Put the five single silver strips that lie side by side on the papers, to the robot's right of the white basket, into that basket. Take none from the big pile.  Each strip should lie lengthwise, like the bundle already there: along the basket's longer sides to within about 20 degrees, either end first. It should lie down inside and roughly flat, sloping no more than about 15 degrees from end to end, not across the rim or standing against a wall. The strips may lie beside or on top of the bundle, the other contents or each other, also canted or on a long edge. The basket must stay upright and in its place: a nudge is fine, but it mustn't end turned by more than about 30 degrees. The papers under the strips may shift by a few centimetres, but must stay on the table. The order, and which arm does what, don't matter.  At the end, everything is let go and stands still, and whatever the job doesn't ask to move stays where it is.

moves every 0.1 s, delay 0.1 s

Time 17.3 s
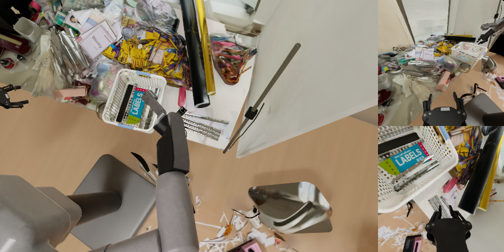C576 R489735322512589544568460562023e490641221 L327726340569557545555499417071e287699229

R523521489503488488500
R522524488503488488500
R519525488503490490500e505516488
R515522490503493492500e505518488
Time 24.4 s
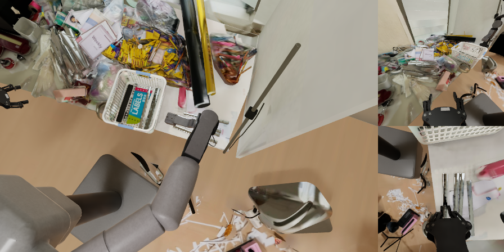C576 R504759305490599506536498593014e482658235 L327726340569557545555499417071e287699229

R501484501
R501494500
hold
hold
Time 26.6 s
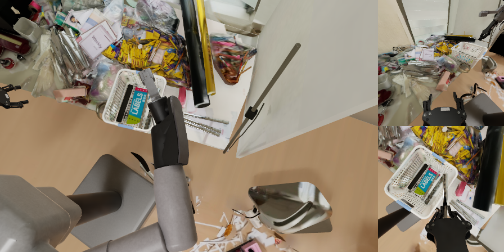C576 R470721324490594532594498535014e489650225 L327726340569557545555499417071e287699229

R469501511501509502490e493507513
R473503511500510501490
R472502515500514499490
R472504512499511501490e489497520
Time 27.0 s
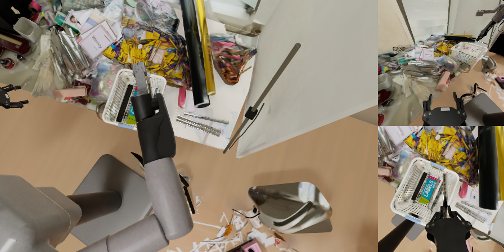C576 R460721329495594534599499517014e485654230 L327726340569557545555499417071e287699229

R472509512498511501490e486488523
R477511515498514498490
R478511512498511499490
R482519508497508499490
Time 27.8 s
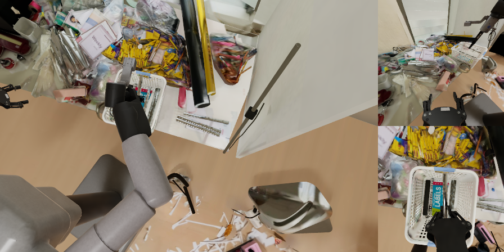C576 R443735337503596526599500486014e472658247 L327726340569557545555499417071e287699229

R500537499494502501490
R499526499496502500490e487520506
R498521499496501500490e488518504
R496521499496501502490
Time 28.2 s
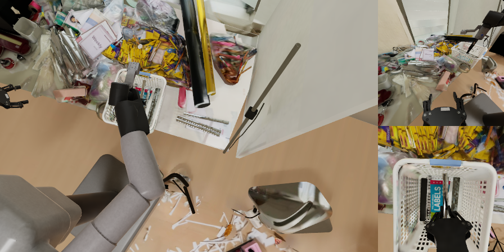C576 R443747337504598520599499484014e466664251 L327726340569557545555499417071e287699229

R497519499497501501490
R499515499498501501490
R499513499498501501490
R500508499
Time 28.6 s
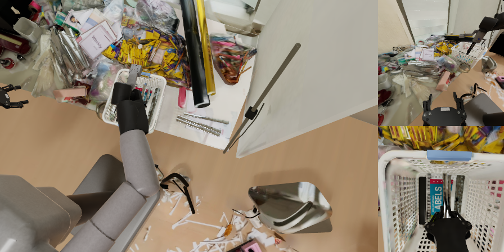C576 R442753337502599516599500483014e463668252 L327726340569557545555499417071e287699229

R499506500
R499507500499500500490
R500508499
R499508499498500500490
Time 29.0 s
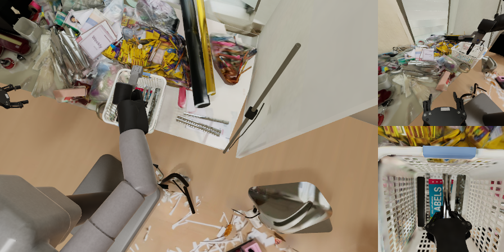C576 R442756337502599515598500482014e461669253 L327726340569557545555499417071e287699229

R500508499
R499506500
R499504499499501500514
R499502500500501500510
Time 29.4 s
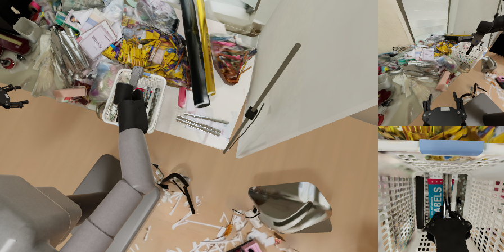C576 R442758337502599513598500482015e459670254 L327726340569557545555499417071e287699229

R499501500500500500508
hold
hold
hold
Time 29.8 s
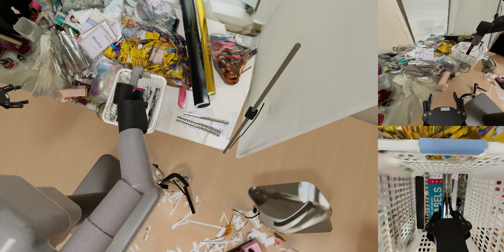C576 R442758337503599513598500481023e459670254 L327726340569557545555499417071e287699229

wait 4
R500481500504499499500
R500461501508497499500
R504447502511496499500
R507444501512495498500
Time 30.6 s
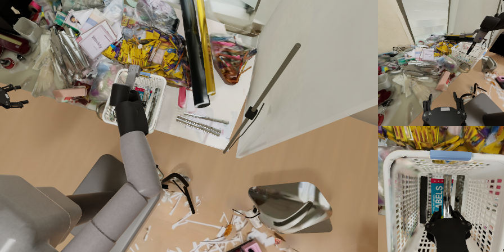C576 R441749337503598520599500484023e466667250 L327726340569557545555499417071e287699229

R519452497509490496500
R531461493507486494500e528484474
R538475491505487494500e525486474
R536485490503487496500
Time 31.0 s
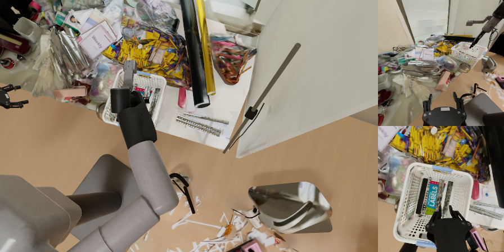C576 R450732335505595532600495500023e477660241 L327726340569557545555499417071e287699229

R528492491501490496500
R529495491501491496500
R531496491502488495500e513475483
R530497491501492496500e510471486
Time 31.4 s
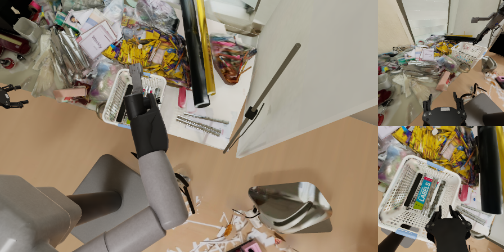C576 R460729332504594535598490516023e483657234 L327726340569557545555499417071e287699229

R533495491501490494500
R534497491501487494500
R529499491501492495500
R529501493501491494500
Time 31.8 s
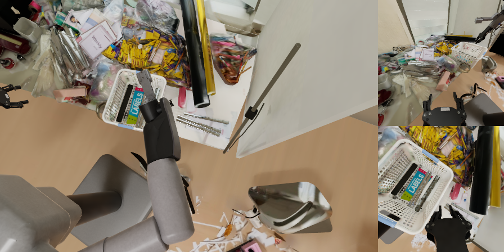C576 R474729328505593537593482533023e487646228 L327726340569557545555499417071e287699229

R531504491501486493500e504485489
R525502493500492495500
R524504493500493494500
R526507494502487491500
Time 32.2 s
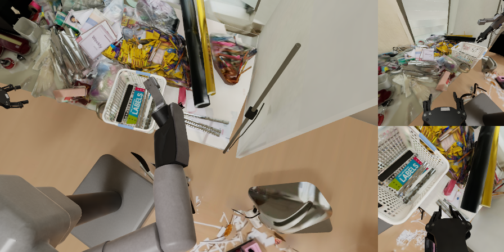C576 R484730326506592539585474547023e488642224 L327726340569557545555499417071e287699229

R531512490501487490500
R529514490501487490500
R525516492502487489500
R524518492503488489500
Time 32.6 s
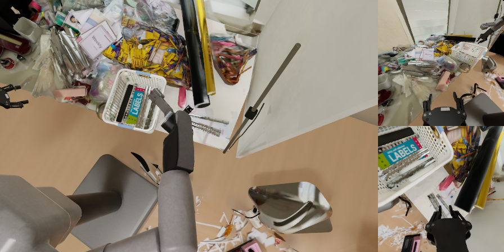C576 R495735323512589544568461562023e489641222 L327726340569557545555499417071e287699229

R520521493503488488500
R518524492503489488500
R513524493504490490500e504518490
R510522493504492491500e504519490
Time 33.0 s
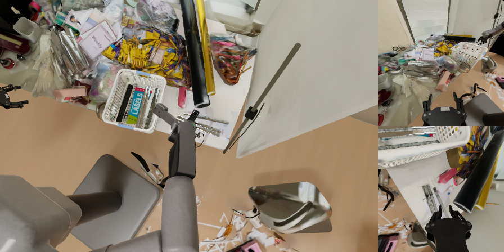C576 R504743322519584551547446570023e490644220 L327726340569557545555499417071e287699229

R506519494503495494500
R502511497501497497500
R503509498502497497500
R505508499503497496500
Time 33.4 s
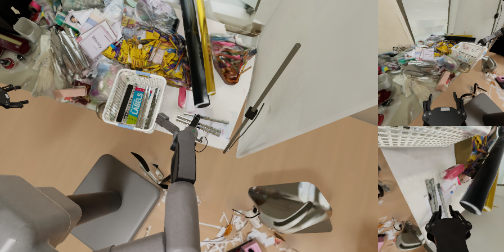C576 R506749320522580556537440571023e491649217 L327726340569557545555499417071e287699229

R504510496502498497500
R504507498502498498500e502511493
R504507498501498498500e502511493
R503507497502499498500
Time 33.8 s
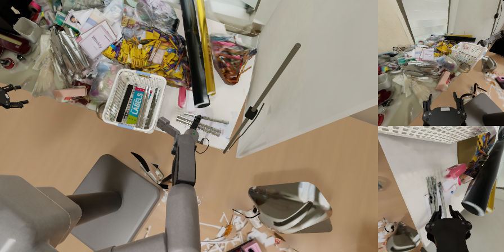C576 R508752320524577560531436570023e492652216 L327726340569557545555499417071e287699229

R502506499502498498500
R502506499501498498500
R502503499
hold
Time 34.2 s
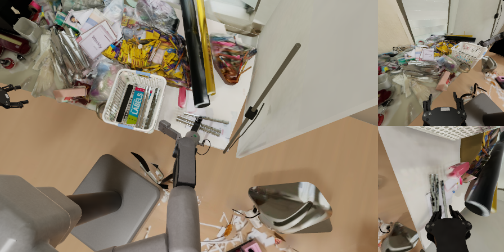C576 R509754319525575562527434569023e492654215 L327726340569557545555499417071e287699229

hold
hold
R499504499
R499509498501501500500
R499510498
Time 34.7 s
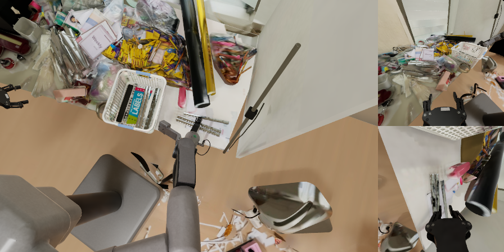C576 R509755319525574562527433569023e492654215 L327726340569557545555499417071e287699229

R500508499
R501503501
R500502500
R498502495
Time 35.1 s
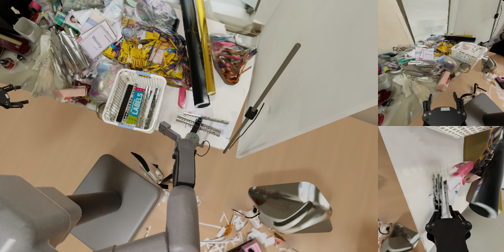C576 R509757319526574562527433569023e492656216 L327726340569557545555499417071e287699229

R496502491
R495502486
R494502484
R496498490
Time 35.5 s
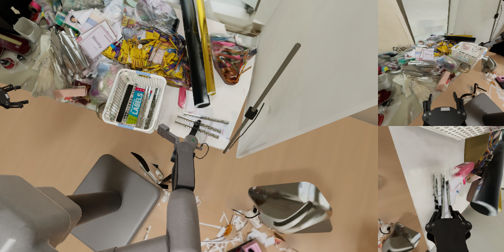C576 R508757316526574563527432568023e492655214 L327726340569557545555499417071e287699229

R499494496
R499495497492499505500e501496498
R499497495486499509500e499493505
R502495498485499509500
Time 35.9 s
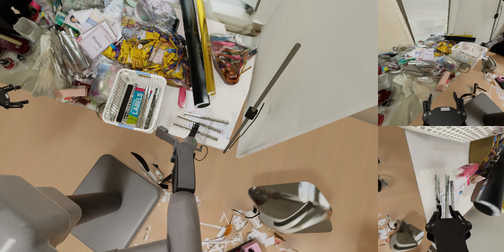C576 R506757312521581555530441575023e493654213 L327726340569557545555499417071e287699229

R501496500485498509500
R502496500485499509500
R502497499485499509500
R501497500485499509500
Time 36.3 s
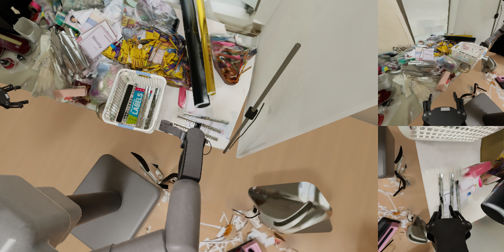C576 R505757310506594534535466587023e490651220 L327726340569557545555499417071e287699229

R501498500485500509500
R500500500485500509500
R499501499485500509500
R499501501492500505500
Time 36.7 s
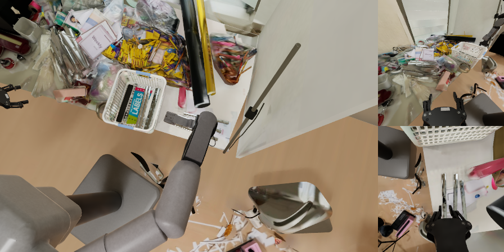C576 R505757308492599511537493592023e484654232 L327726340569557545555499417071e287699229

R500502503
hold
hold
hold
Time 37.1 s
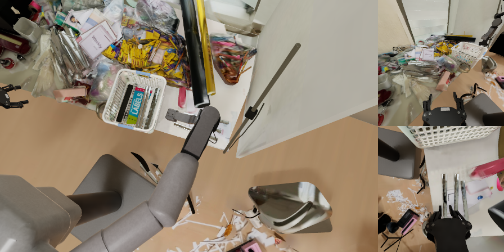C576 R505757308490599507538497593023e480658238 L327726340569557545555499417071e287699229

R501505500
R502510500500498499500
R500511500
R499510500
R500508498
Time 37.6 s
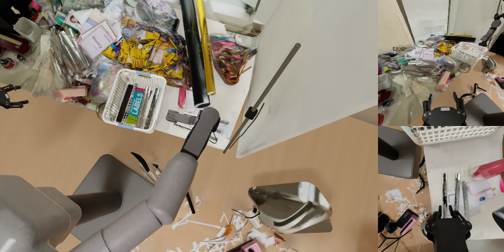C576 R505760308490599507536497593023e479660239 L327726340569557545555499417071e287699229

R499506497
R499503498499500500477
R499502498499500500477
R499502499500500500487
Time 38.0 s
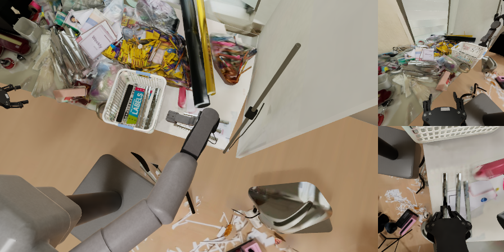C576 R505762308490599507536497593014e479661239 L327726340569557545555499417071e287699229

R499502499500500500487
R499502498499500500487
R500496500
R501490501
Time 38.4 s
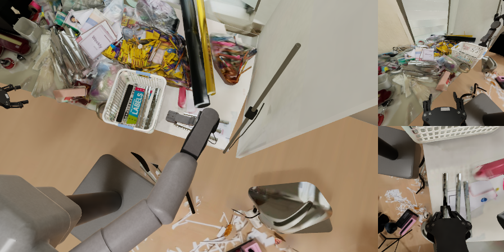C576 R505762308490599506536498593014e479661239 L327726340569557545555499417071e287699229

R502481502
R501476502
R501484501
R501494501
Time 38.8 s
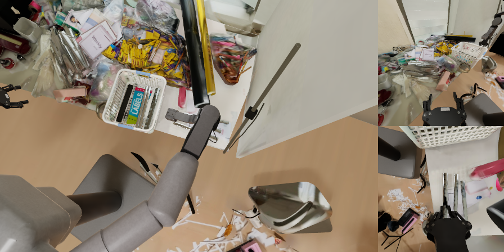C576 R505756308490599506536498593014e480657238 L327726340569557545555499417071e287699229

hold
hold
R494484502501507503490
R488469505503515506490
R486460509504517506490
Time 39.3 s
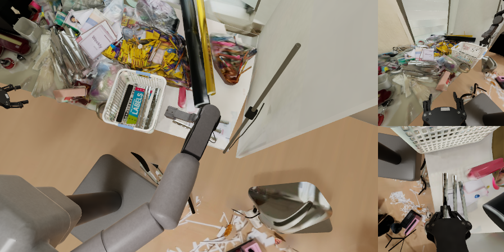C576 R503751308488599507544499590014e482654236 L327726340569557545555499417071e287699229

R485460509504517505490
R481463511505517505490
R480465511505517505490
R477469511504517504490
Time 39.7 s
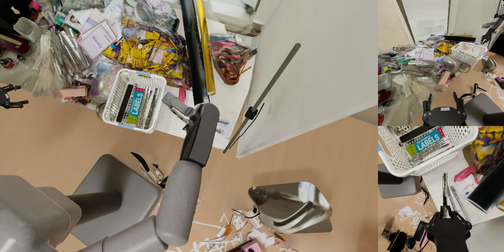C576 R497738312483597515564499577014e486646229 L327726340569557545555499417071e287699229

R475471512504517503490
R471476513504516503490
R470479513504515503490
R478487509502509502490
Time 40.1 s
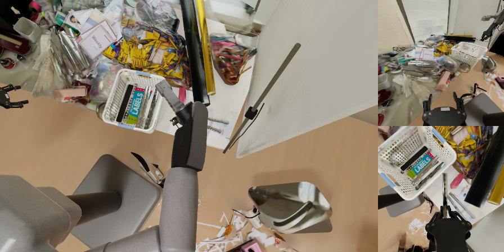C576 R486726317484595526584499554014e489643223 L327726340569557545555499417071e287699229

R477491509501509501490
R472492512501514501490
R471493511502510501490e500514503
R471497511501509501490
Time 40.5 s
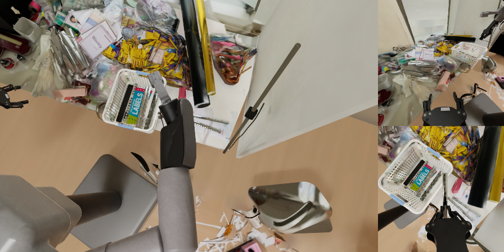C576 R476722322488594531592499538014e489645223 L327726340569557545555499417071e287699229

R467499512500512501490
R463500513500510501490
R463502513500510501490
R464503514500511501490
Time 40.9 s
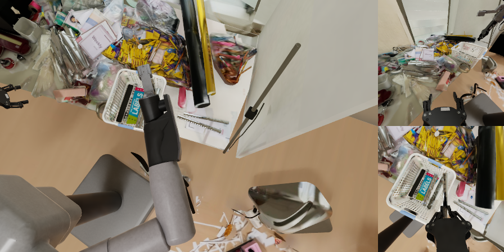C576 R465721327493594533598499521014e487653228 L327726340569557545555499417071e287699229

R463503514500511500490
R463508514499511500490e485492525
R465511514498511500490e483486527
R473510514498511498490
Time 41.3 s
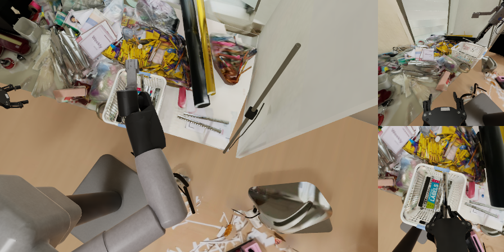C576 R450723332497594533600502503014e481655236 L327726340569557545555499417071e287699229

R483506508499506499490
R486515506498504499490
R487526507496507499490
R480533506494507500490
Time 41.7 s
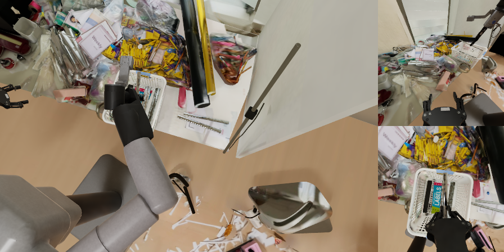C576 R443728336502595530600500491014e475655244 L327726340569557545555499417071e287699229

R487521503496505500490
R495523500496502501490e489519506
R500531500495502501490e487525506
R498537498494503501490
